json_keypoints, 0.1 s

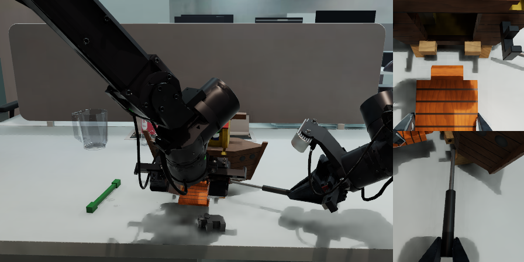R 340 -169 44, 43 70 -57, 89 -43 14, 10. L 334 7 46, 66 -8 -74, -13 -99 -1, 51. Camera -223 -18 306, 96 4 -26, 4 -100 0
{"right": {"points": [289.2, -253.0, 113.2, 327.3, -162.9, 42.1, 353.6, -175.6, 46.4]}, "left": {"points": [254.5, 15.7, 135.2, 329.7, -28.6, 45.6, 338.7, 42.0, 46.4]}}

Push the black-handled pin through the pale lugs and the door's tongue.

{"right": {"points": [330.5, -270.0, 108.3, 355.0, -174.6, 39.0, 374.1, -178.1, 43.8]}, "left": {"points": [262.0, 14.9, 127.5, 339.4, -9.7, 37.8, 343.3, 20.6, 38.1]}}
